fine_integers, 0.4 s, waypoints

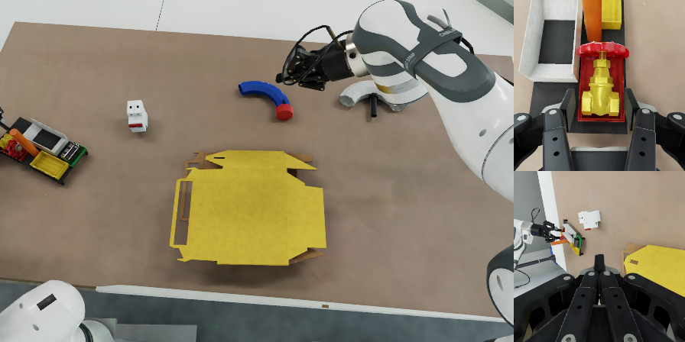R 578 -24 259, 8 81 -58, -6 -57 -82, 0. L 485 694 56, -23 -60 -77, -93 36 -1, 51. Camera 8 1 965, 43 2 -90, 7 -100 2
57783,-2418,25916,-21814,1170,-564,0,48494,69358,5581,14196,-20817,5244,5090

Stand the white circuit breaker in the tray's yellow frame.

57786,-2408,25913,-21811,1167,-577,4,49662,70814,12205,13745,-22801,5798,6094
